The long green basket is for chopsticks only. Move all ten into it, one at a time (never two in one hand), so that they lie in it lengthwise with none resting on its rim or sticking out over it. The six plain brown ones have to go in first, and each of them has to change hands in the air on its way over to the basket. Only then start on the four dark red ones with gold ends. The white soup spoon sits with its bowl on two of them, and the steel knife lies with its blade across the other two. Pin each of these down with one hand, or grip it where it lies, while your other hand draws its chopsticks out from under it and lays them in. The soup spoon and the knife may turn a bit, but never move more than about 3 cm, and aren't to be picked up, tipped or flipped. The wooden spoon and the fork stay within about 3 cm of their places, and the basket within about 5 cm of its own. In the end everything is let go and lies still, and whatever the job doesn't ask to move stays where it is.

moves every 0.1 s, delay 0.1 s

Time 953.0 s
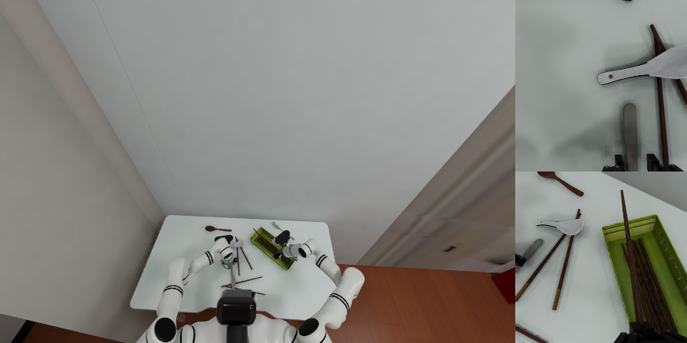C545 R525799378464589528576511564007e587713314 L459818372498598517599499516029e421724326

R519508502501496497494
R511510501500497498494
R508513500501495497494
R506514499500496498494
R504512500500497498494
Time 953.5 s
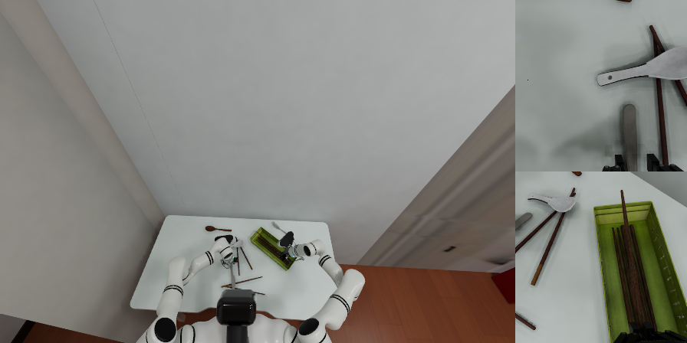C545 R534805380467590527569504572007e588715312 L459818372498598518599500516029e421724326

R504509500500498499494
R502506499
R501506499500499499494
R499507499501498499494
R500508500
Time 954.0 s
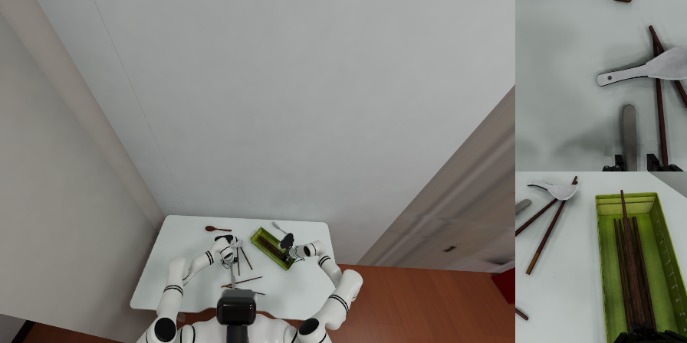C545 R536809380468591526565501576007e587717313 L459818372498598518599500515029e421723326

R501508500500498499494
R501505499
R498501499
hold
R499501498
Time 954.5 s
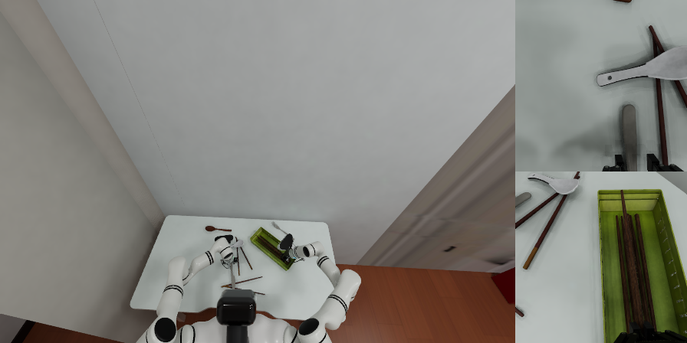C545 R536811380468591526563500577007e586718313 L459818372498598518599500515029e421723326

R500501498
R499501498
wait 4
R501506499
R501512499
R501517500
R500518500
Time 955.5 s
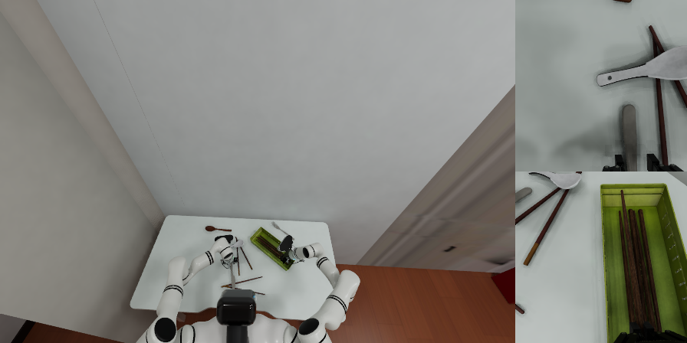C545 R536815379468591526563500578007e585720313 L459818372498598518599500515029e421724326

R500515500 L500504501
R500511501 L500509503
R500505502500501500514 L500511502
R500501501500501500509 L500512501
R501499501501500500506 L500509501
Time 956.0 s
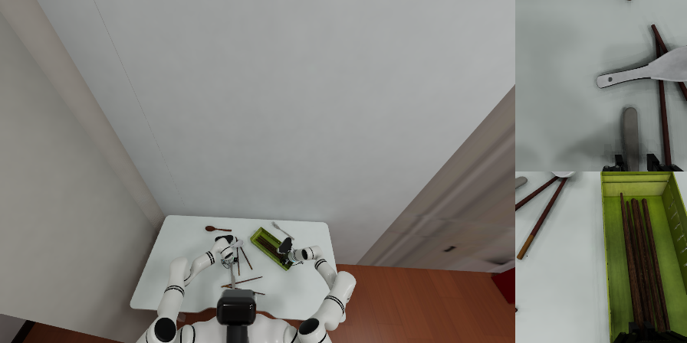C545 R536820379468591525564501577012e583723312 L459821373498598518599499516029e423725325

R501499502 L500506500
R502494502 L500504500499500500490
R501488502 L500504500500500500490
R499475501 L501503500500500500493
R499466500500498499500 L501503499
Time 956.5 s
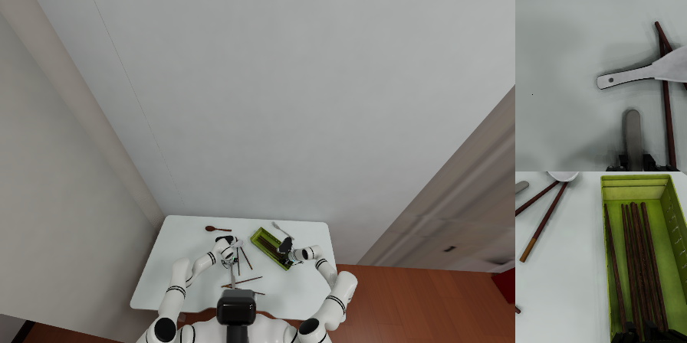C545 R535818379468591526564501577015e584722312 L459824374497598518599500516021e424725325

R501475502 L500502499
R491483495501493499507 L500501499500500500489
R479484485500488499507 L500501499500500500490
R480486488500489499505 L500501499500500500494
R479495487500489498500 L499501499499499500494
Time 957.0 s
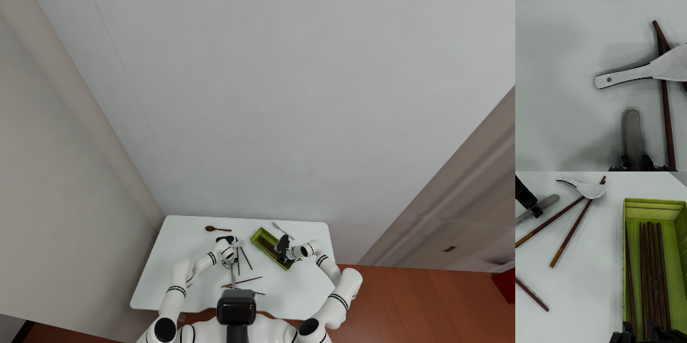C545 R530806375467592522554500584021e586716314 L459824374497598518599500515015e425726325

R474502482500486497500 L499501499499499500494
R477501486500488499500
R478501487500488499500
R474504482499486498500
R477503485500489499500
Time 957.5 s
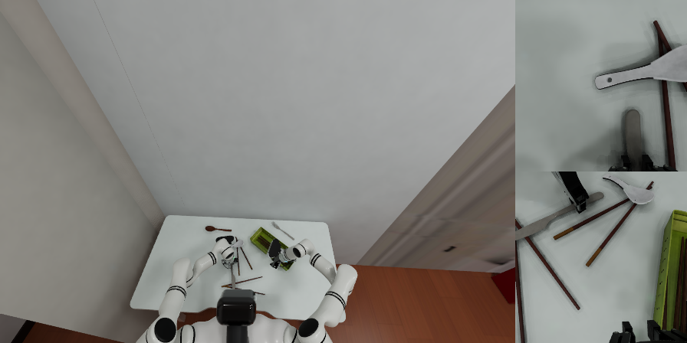C545 R519807368466593514536499593022e583715317 L459824374497598518599500515015e425726325

R476502486500488499500
R474504484500485498500
R477502487500489499500
R478503486500489499500
R474504482500486498500 Le498496502
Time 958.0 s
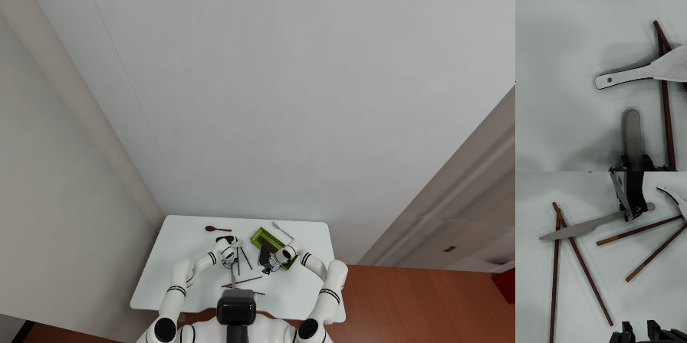C545 R508808360466594506515499599022e576717322 L459824374497598518599500515015e425725325

R477502486499489499500 Le498496502
R480504489500489499500
R481506489500489498500
R479506487500489498500
R488503494500493499500
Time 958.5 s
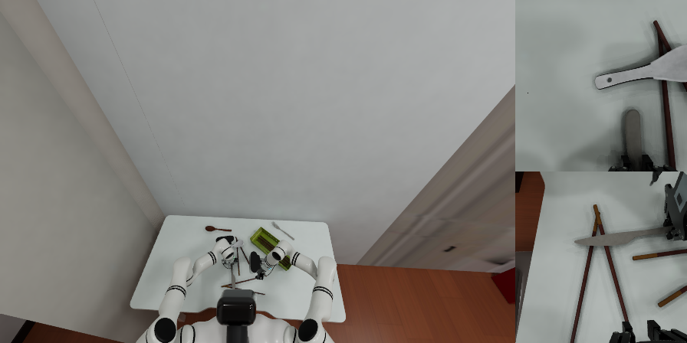C545 R497811353469595499494499600022e568718325 L459824374497598518599500515015e425725326

R493506496500494499500
R494509498500495499500
R493509496499495500500
R494507497499496500500
R495507498500496500500
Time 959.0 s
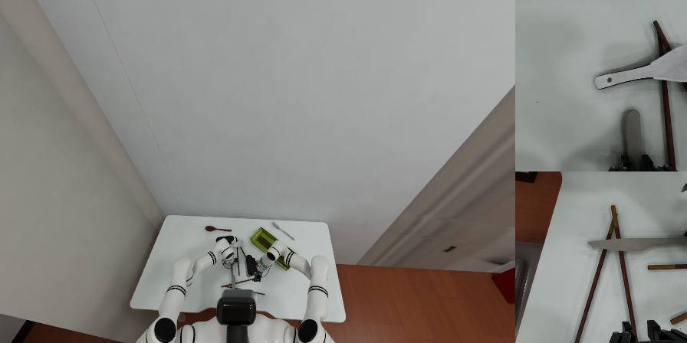C545 R494814351470595496484499599022e562720327 L459824374497598518599500515015e425725326

R496504498
R497504499500498500500
R497505500500497500500
R497507500500497499500
R498504500
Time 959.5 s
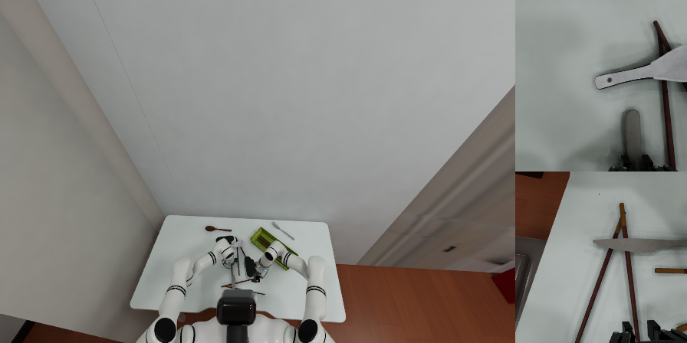C545 R493817350471596494479500598022e559721327 L459824374497598518599500515015e425725326

R498501500
hold
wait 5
R499502500
R498504500
R497506500500499501500
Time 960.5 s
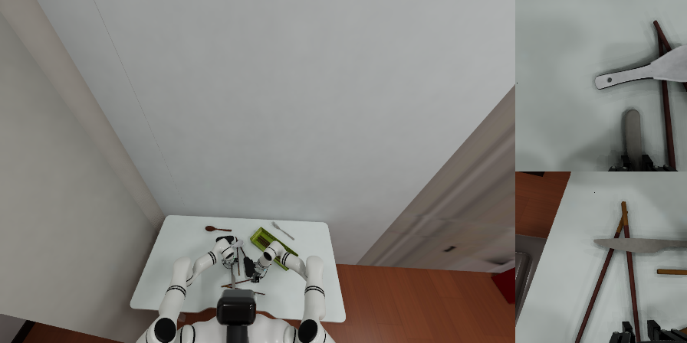C545 R492819350472596494478500597022e557722327 L459824374497598518599500515015e425725326

R497507501
R496507500
R496506499
R496504499
R497504499
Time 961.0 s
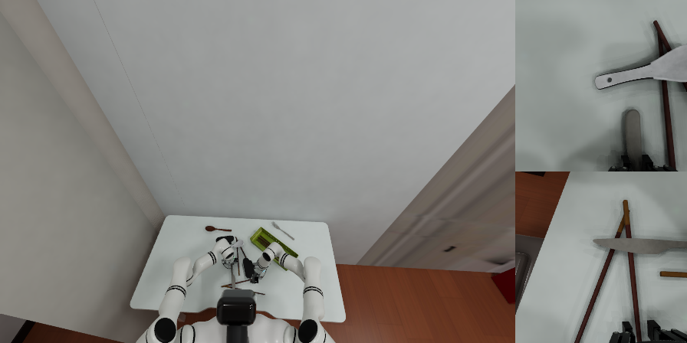C545 R491821350471596493476500597022e556724327 L459824374497598518599500515015e425725326

R498504500
R499503501
R499503501
R499503500
R500504500
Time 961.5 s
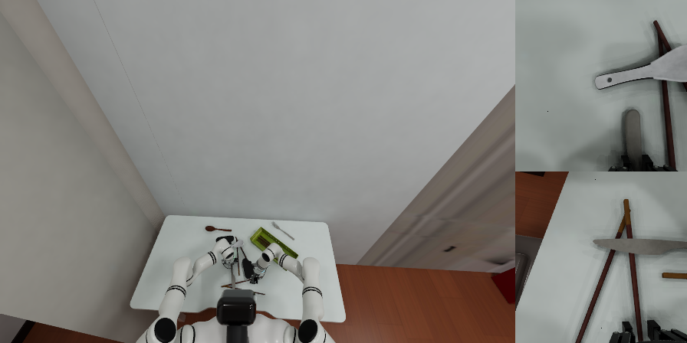C545 R490823350471596493477500597022e554725326 L459824374497598518599500515015e425725326

R500504501
R500504501
R500503500
R500500500
hold
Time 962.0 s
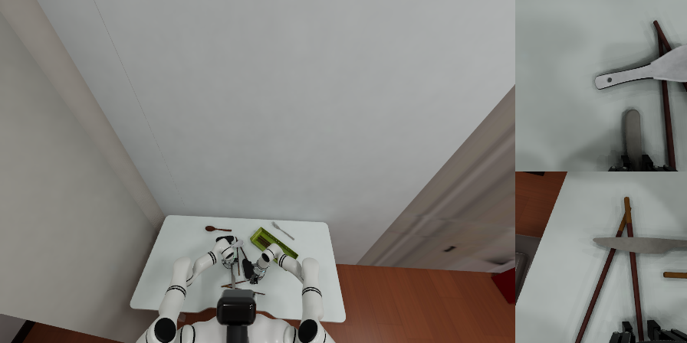C545 R490824350471596493477500597022e554725326 L459824374497598518599500515015e425725326

R500499500
hold
hold
R501501501500500500491
R501502501500500499491
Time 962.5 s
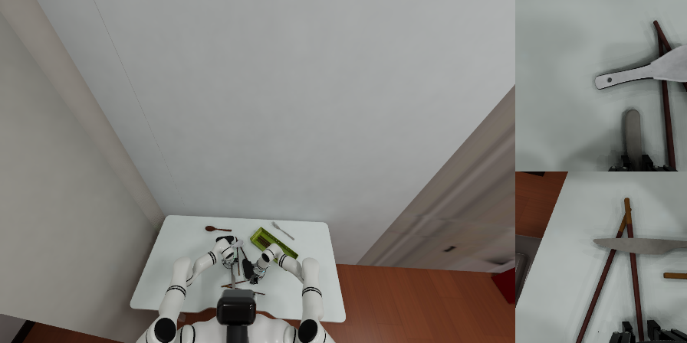C545 R490824350471596493476500597020e554725326 L459824374497598518599500515015e425725326

R501502501500500499494
R500502500
R500502500500500500487
R500503500500500500487
R500502500
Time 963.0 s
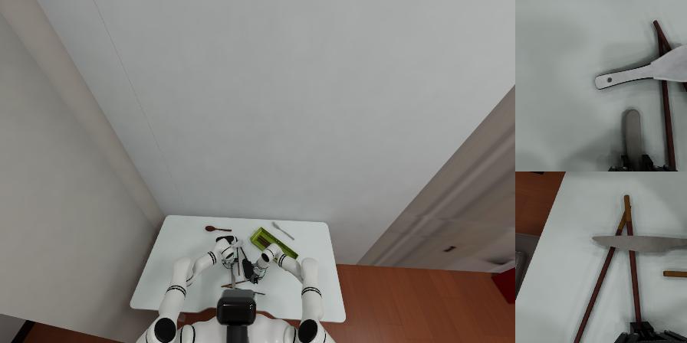C545 R490825350472596493476500597005e554726326 L459824374497598518599500515015e425725326

hold
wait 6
R506500501
R511498502
R525498506
R534499508 L499501498
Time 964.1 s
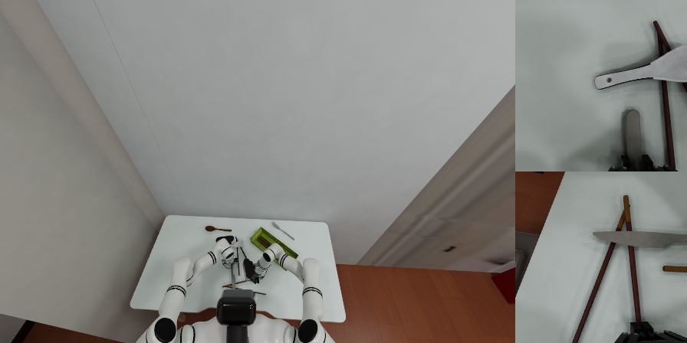C545 R493824351472596493476500597005e556725326 L459824374497598518599500515015e425725326

R528500507 L499501498
R527500506 L499501498
R531500507 L499501498
R538500510 L499501498
R532481508 L499501498
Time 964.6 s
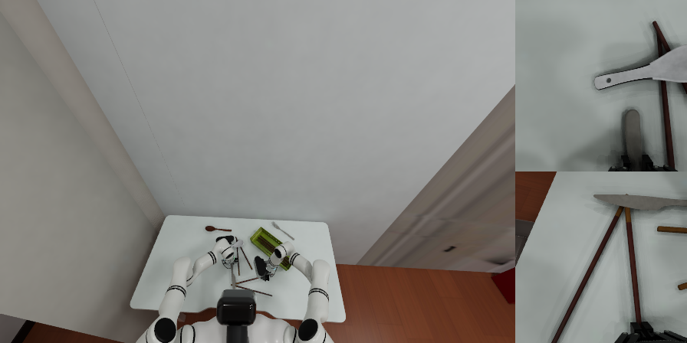C545 R507824355472596493475499597004e564724324 L460824374498598518599500515015e425724326

R525461506 L499501498
R519459514500507501497 L499501498
R521468521500513500497 L499501498
R519482523501516499497
R516491524501517500497
